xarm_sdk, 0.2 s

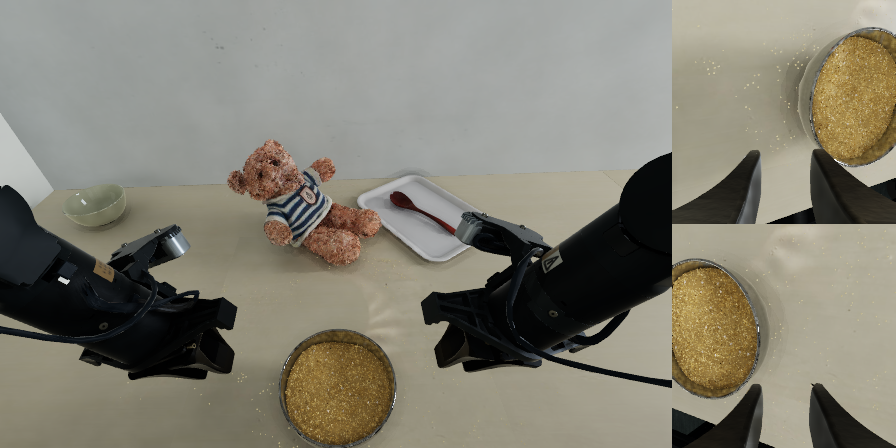R 180 -125 139, 11 41 -90, 5 -91 -41, 25. L 177 128 140, 11 -41 -90, -5 -91 41, 25. Camera 5 -13 459, 77 2 -64, 0 -100 -4
right.set_servo_cartesian([180.3, -125.0, 138.5, -155.6, -6.8, 0.1])
right.set_gripper_position(214)
left.set_servo_cartesian([177.1, 128.4, 140.4, 155.6, -6.7, 0.0])
left.set_gripper_position(217)

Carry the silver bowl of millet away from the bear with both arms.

right.set_servo_cartesian([179.8, -125.3, 139.4, -155.8, -7.1, 0.2])
right.set_gripper_position(224)
left.set_servo_cartesian([179.0, 128.5, 143.6, 155.5, -7.5, 0.0])
left.set_gripper_position(220)
